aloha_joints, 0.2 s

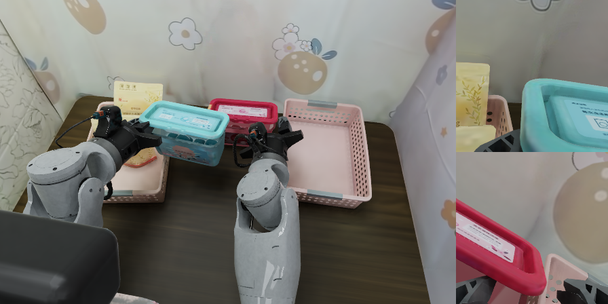R joints -98 -92 82 -114 -36 29 12, 522 -143 128, 96 3 -28, 17 -85 49, 45. L joints 106 -98 -83 -138 2 57 -1, 437 131 191, 90 -14 -41, -7 -98 17, 2. Camera 47 -128 703, 54 11 -83, 18 -98 -2
[1.845, -1.717, -1.444, -2.414, 0.029, 0.988, -0.015, 0.03, -1.703, -1.604, 1.429, -1.992, -0.636, 0.513, 0.205, 0.57]

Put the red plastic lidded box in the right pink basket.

[1.845, -1.717, -1.444, -2.414, 0.029, 0.988, -0.015, 0.00, -1.671, -1.671, 1.476, -1.971, -0.566, 0.556, 0.219, 0.56]
